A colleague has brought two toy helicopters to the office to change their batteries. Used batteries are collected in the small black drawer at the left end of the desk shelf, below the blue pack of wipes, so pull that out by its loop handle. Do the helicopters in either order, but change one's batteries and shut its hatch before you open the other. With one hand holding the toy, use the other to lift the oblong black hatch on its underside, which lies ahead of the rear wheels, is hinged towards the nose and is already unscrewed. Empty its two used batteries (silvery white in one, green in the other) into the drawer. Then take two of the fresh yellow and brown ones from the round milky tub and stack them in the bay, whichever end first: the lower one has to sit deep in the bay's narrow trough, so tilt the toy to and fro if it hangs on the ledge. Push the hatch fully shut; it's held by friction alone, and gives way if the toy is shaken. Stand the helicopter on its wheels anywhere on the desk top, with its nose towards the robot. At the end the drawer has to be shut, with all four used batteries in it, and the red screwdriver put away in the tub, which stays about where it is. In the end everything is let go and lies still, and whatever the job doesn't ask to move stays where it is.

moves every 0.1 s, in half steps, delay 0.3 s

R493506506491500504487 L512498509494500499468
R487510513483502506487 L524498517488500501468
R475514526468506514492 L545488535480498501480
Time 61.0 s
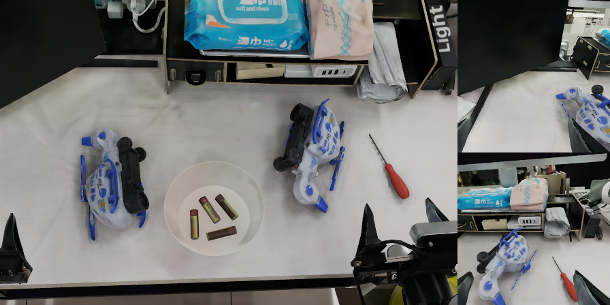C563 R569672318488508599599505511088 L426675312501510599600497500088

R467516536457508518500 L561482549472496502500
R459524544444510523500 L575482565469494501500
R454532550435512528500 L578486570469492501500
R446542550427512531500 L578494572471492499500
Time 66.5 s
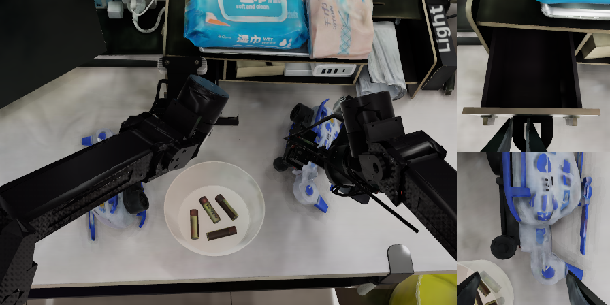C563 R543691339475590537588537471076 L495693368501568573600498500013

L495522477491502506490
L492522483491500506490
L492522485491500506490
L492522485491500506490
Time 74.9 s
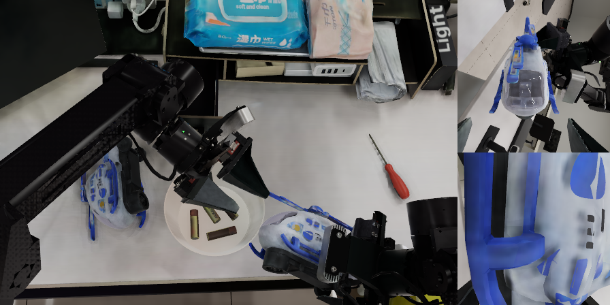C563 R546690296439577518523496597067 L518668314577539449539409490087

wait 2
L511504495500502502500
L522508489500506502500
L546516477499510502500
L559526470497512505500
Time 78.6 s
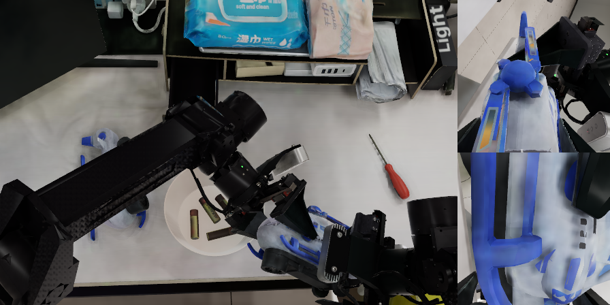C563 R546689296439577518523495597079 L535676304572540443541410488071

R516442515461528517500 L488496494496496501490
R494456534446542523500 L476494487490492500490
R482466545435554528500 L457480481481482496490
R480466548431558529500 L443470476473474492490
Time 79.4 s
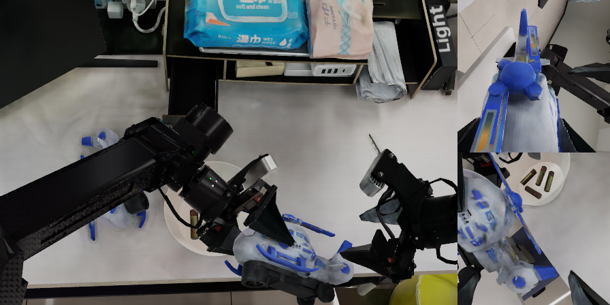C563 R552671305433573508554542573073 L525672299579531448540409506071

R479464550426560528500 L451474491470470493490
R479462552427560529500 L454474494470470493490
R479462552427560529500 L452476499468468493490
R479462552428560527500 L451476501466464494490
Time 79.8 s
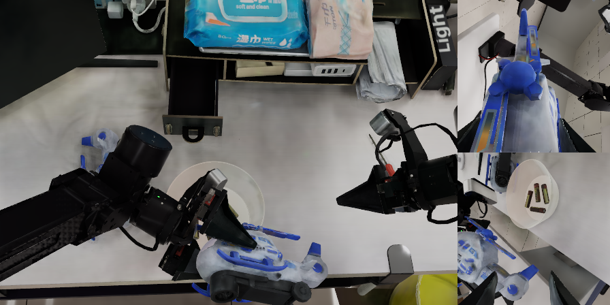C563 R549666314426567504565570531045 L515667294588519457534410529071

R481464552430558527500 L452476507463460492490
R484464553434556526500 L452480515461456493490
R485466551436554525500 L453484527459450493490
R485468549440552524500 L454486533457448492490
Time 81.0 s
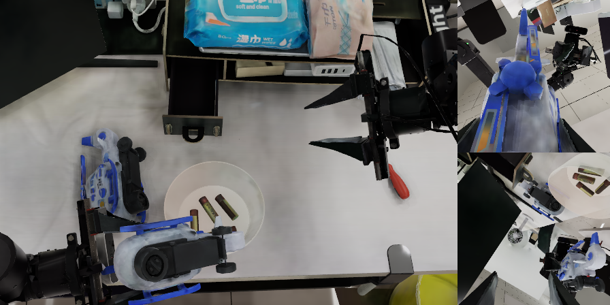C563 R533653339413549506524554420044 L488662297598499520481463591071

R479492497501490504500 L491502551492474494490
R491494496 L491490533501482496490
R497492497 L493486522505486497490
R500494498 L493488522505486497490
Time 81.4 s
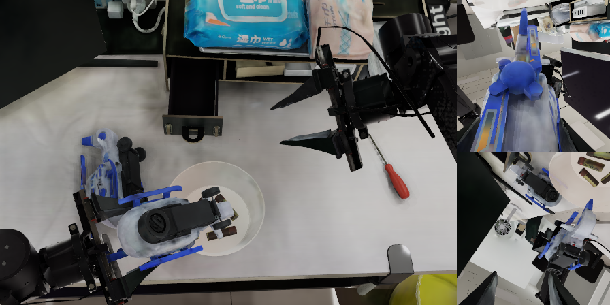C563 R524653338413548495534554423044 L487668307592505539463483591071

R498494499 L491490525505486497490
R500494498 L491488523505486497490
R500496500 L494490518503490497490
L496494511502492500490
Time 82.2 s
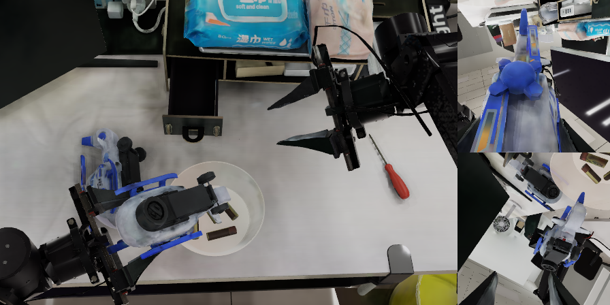C563 R523652338412547493535555424044 L486667311589503545456483588071

R489500488494500493500
R478500474489500488500
R458502452478502476500
R446506437472502468500
R440510430467504463500
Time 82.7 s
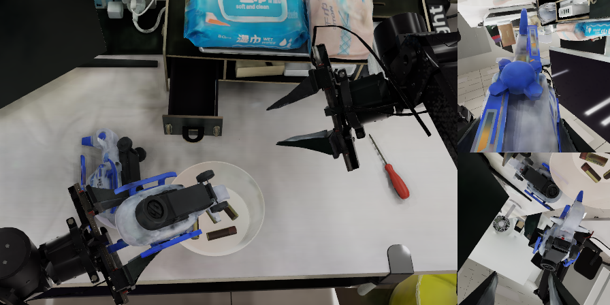C563 R523652337412547493535554423044 L486667311589503546455483588071

R443510431466504461500
R457506448474506467500
R471508462480506474500
R490510484488506482500
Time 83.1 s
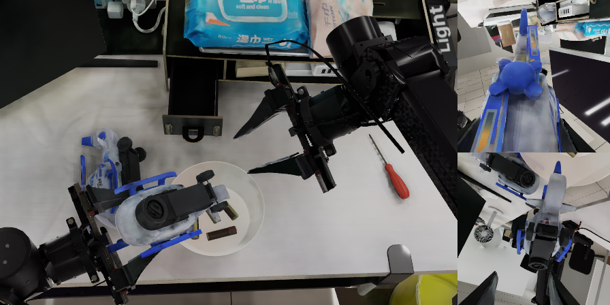C563 R511652325422560482545533417044 L486667311589503546455483588071

R499510496493504489500
R503510503498504492500
R503508503499502494500
R503508503
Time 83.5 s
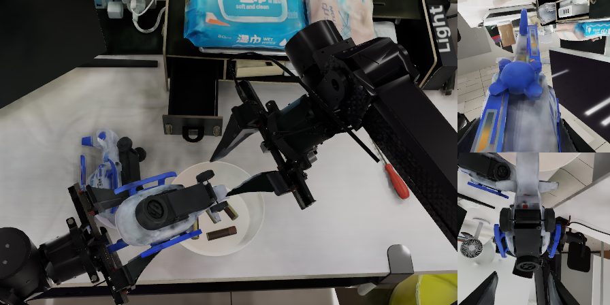C563 R505652318429567476547519414044 L486667311589503546455483588071

R502508501
R502506501
R502504501
hold
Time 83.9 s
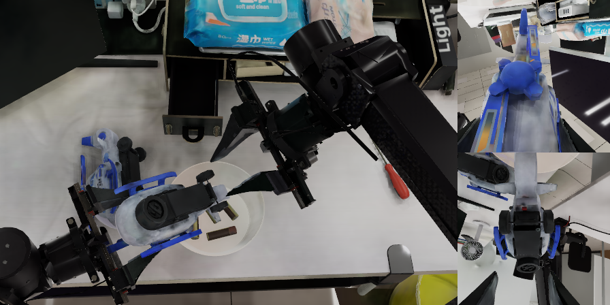C563 R505652318430567475547517413044 L486667311589503546455483588071

hold
hold
R495508497499500504500
R491516496498500509500
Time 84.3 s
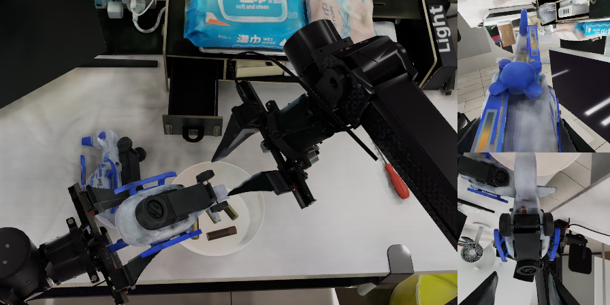C563 R505653318431568476547517413044 L486667311589503546455483588071

R478526495496500519500
R470528493496500528500
R465524492496498526500
R466516494499498521500
R470506497501498514500
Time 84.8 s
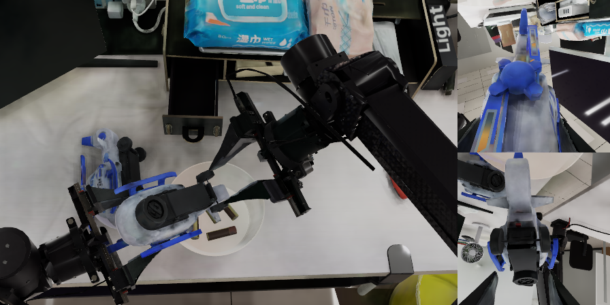C563 R504659317428564474545516412044 L486667311589503546455483588071

R477504497502500510500
R485498495501498506500 L501496496
R491496498 L501496498
R496494499 L501496498
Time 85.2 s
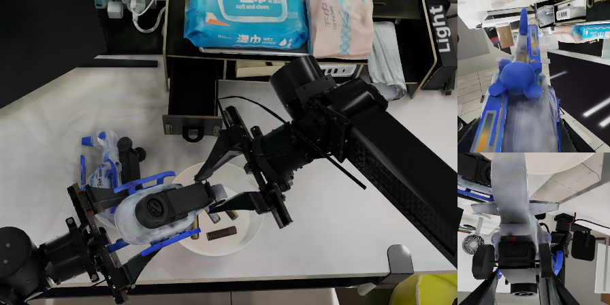C563 R500663316423557473544518412044 L486668312588504547454484587071

R496494501 L501496498
R496496501501500504460
R496496501501500504460
R498498499500500502468
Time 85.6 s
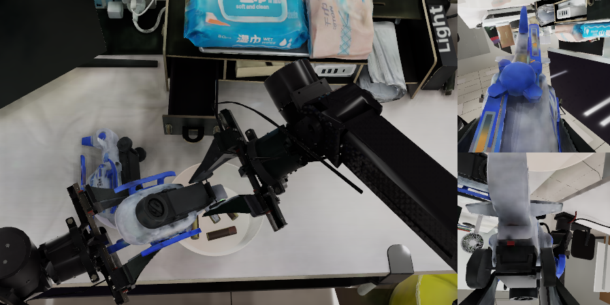C563 R498664315422556472544518412044 L486668312588504547454483587071

R500496498500500502468
R500498498500500500468
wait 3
R500496500504502493490
R502494500508504484490
R504490499515508466490
R506486499520512454490
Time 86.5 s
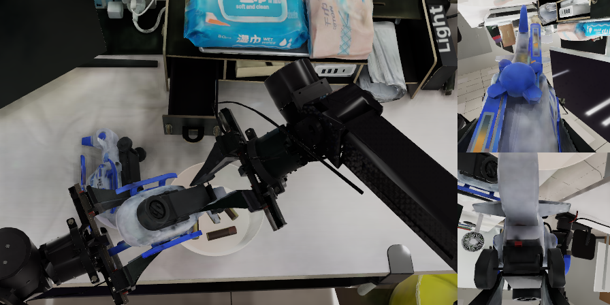C563 R498663316422556473544519412032 L486667311589503546456483588071

R505484497523514449490
R503484495523514447490
R501484494523512447490
R501486494523512449490 L500504500
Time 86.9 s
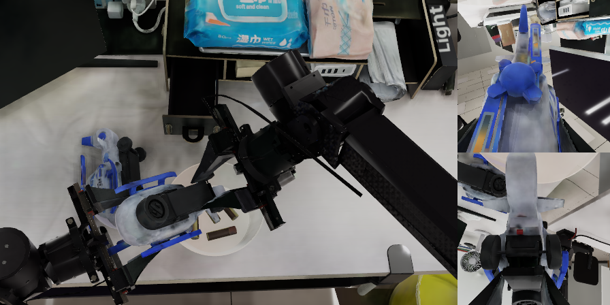C563 R498662316432571482544520412032 L486667311589503546455483588071

R498490492519512457490 L500504500
R497492495516510463490 L500504500
R497498497509506477514 L500504500
R497500497504502489512
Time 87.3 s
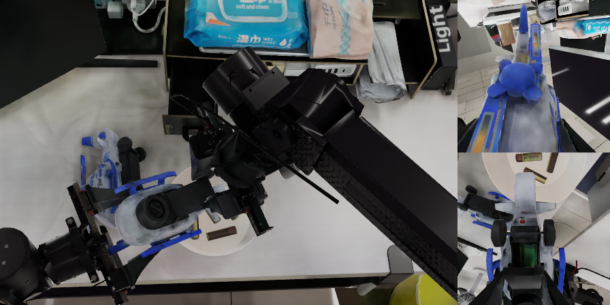C563 R499658315462593502544520412032 L486667311589502546455482588071

R498502500498498500510
R508504506499500502500
R517508512492496518500
R524508515485490534500
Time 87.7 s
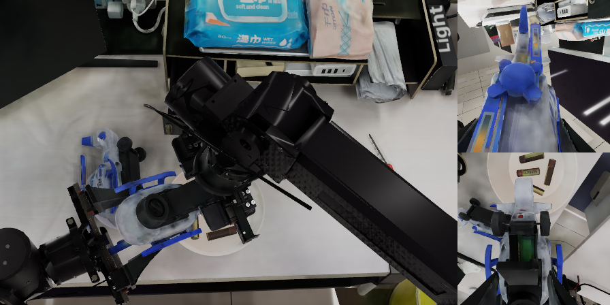C563 R497657314474596508544519412042 L486667312588503547454484587071

R530508522480486548500
R527508520478482554500
R520504516484484545467
R511500510491486533467
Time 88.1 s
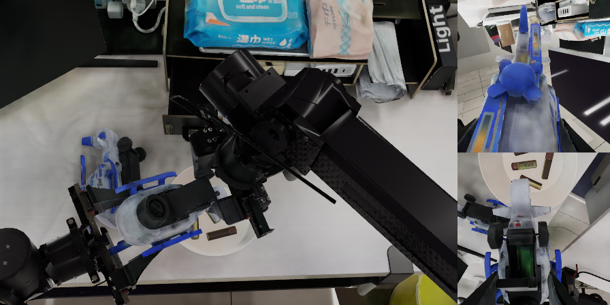C563 R500659315464593501542517411043 L486667311589503546455484588071

R503496503498492517479
R502496501502496508495
R493490496
R483484488
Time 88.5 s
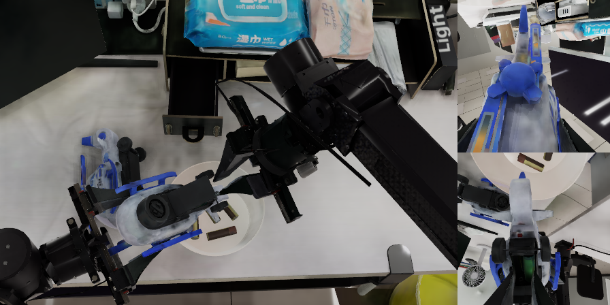C563 R504660318439578486543517411013 L486667311589503546455483588071

R470472478
R462464476
R459462473503500497500
R461464474
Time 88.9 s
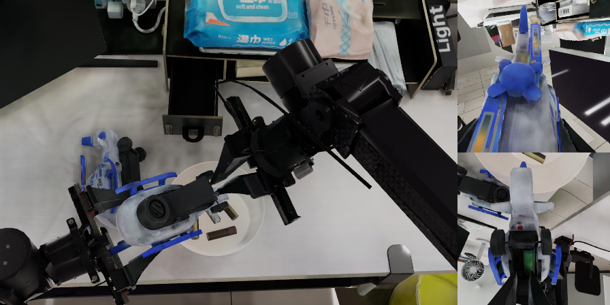C563 R503659317438577485544518412010 L486667311589503546455483588071

R473474482501502494500
R481484488499504494500
R493498497499504494500
hold
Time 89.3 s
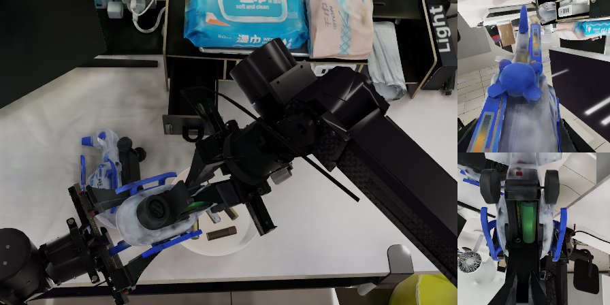C563 R494650310437576485545520413010 L486667311589503546455483588071

R503504505
R503504505
R503504505
R503504503
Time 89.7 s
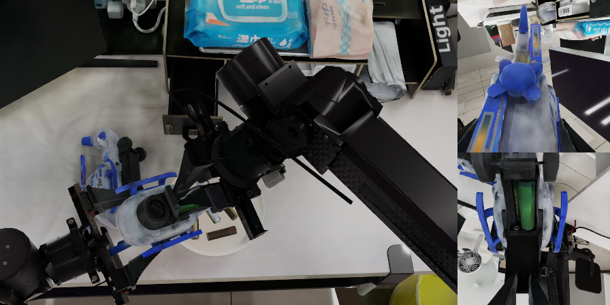C563 R492649309438577485544519412010 L486667311589503546455483588071

R503502503
hold
hold
R515492505500500502500
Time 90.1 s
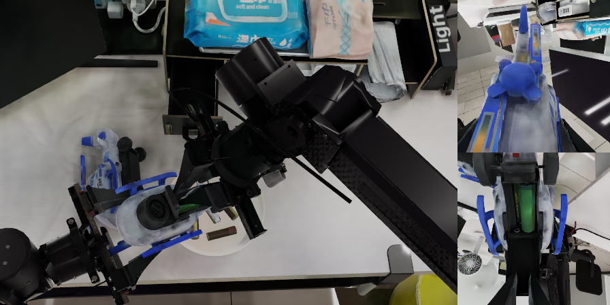C563 R492649309439578486544518412010 L486667311589503546455483588071

R531482509499498504500
R559480507505496503524 L504486507503494503490
R578480498512492499524 L507472513505488505490
R580506483525490486515 L512452532511470512490
R574534474535488475500 L514444544515458519490
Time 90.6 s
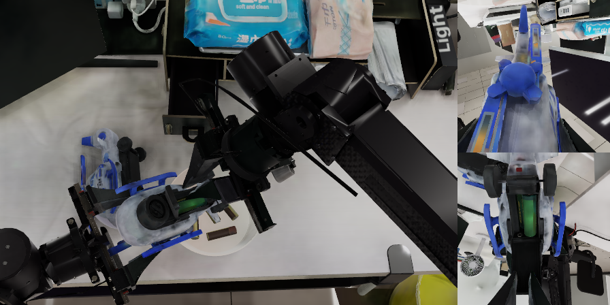C563 R496648312439578486543518412014 L486667311589503546455483588071

R568556476540488470500 L509454557518446525490
R566562483543490472500 L503468565519442526490
R562572485543490472500 L500482572519440528490
R561576488543490473500 L499484574521440528490
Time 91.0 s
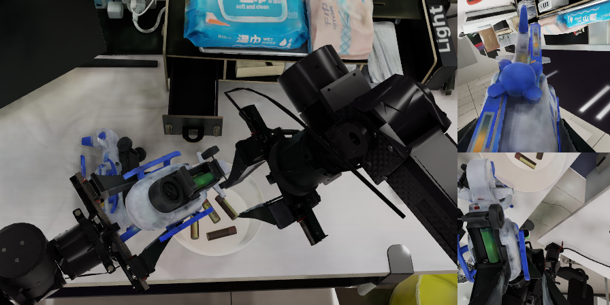C563 R511651308447585496550527417033 L490658316579506561443472577071

R553576492539492474500 L497488577522442526490
R550574493536492477500 L493488578524442523490
R536558498529494483500 L492494578526442523490
R525540502522496489500 L492500578526442523490
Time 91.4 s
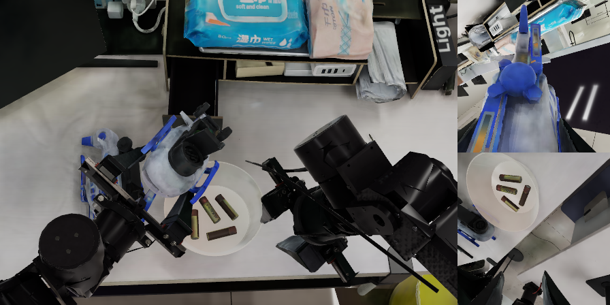C563 R523665303463592514560535429033 L492657328552511585428452550071

R510518506513498495500 L492510578526442523490
R501506506508500498500 L491514576524444523490
R499500504 L489524576524444523490
L489530576522446526490
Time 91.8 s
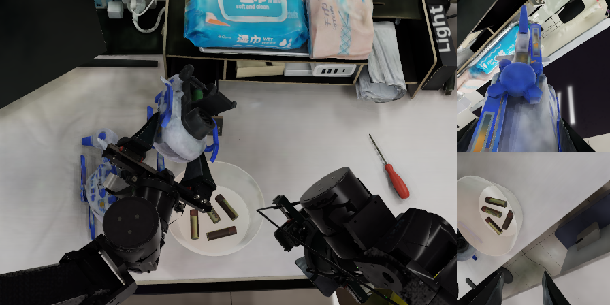C563 R530675301472592526566539436033 L492659341522505597426436521071

L488522554513462536490
L487508532500476545490
L491494514490490552490
L497494507482500556490
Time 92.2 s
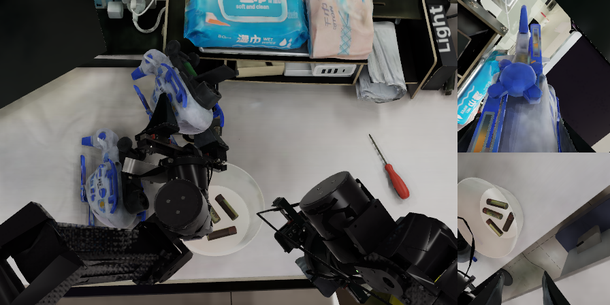C563 R530676301472592529567540437033 L493667356488492599436424486071

L500498502476504557490
L504496501478508554490
L505500503477506553490
L505502503477504553490
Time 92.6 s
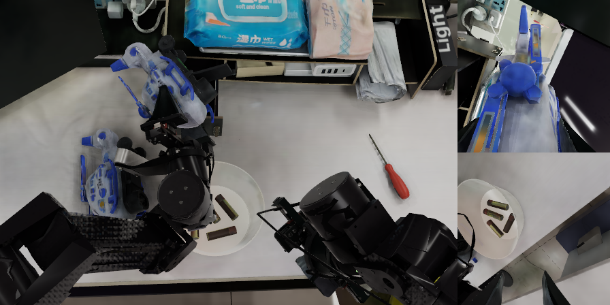C563 R530676302472592529567540437033 L490669360481492598467407486071

L505496503478504548490
L507490503477504544490
L507486503479502540490
L505488503478500538490
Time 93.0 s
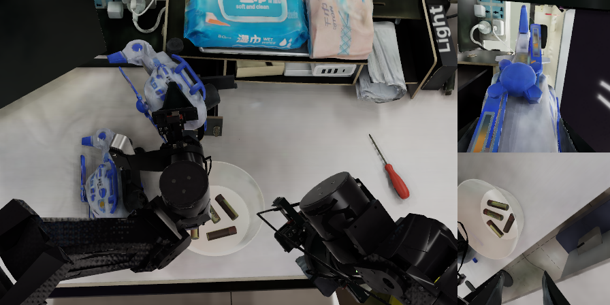C563 R530676302473592529567540437033 L491670360485501599498400501071

L503490503476500538490
L502488501476500538490
L502486501476498538490
L500486502479498540490
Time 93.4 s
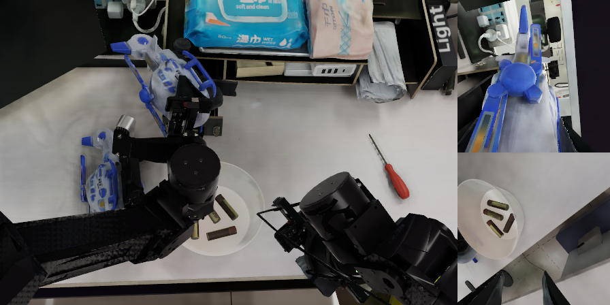C563 R530676302473592529567540437033 L493669361485511598522403514071

L496488499483496533490
L493488497486496526490
L491490498493496516490
L491492498496496509490
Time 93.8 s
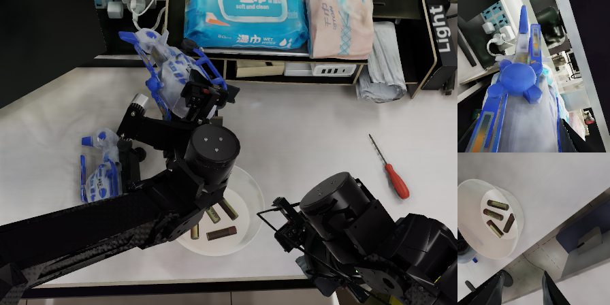C563 R530676302472592529567540437033 L495667362484520597540412525071

L491492496499496504490
L491492496
L491490498
L491490498
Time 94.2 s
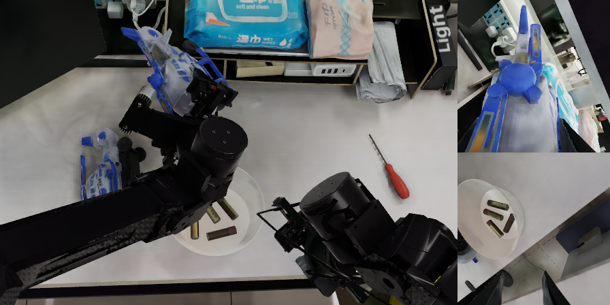C563 R530676302472592529567540437033 L495667363482524595549418530071

L491492498
L494492499
L498496499
hold
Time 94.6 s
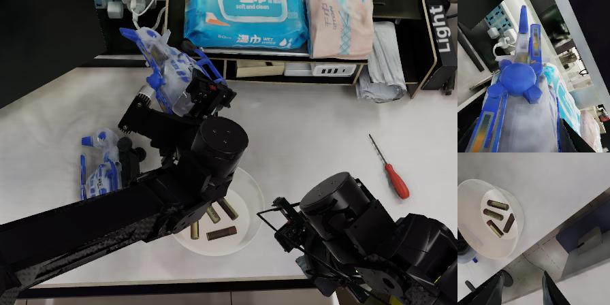C563 R530676302472592529567540437033 L495667362481524595550419530071

hold
hold
L498500500508500490490
L498504499513500478490
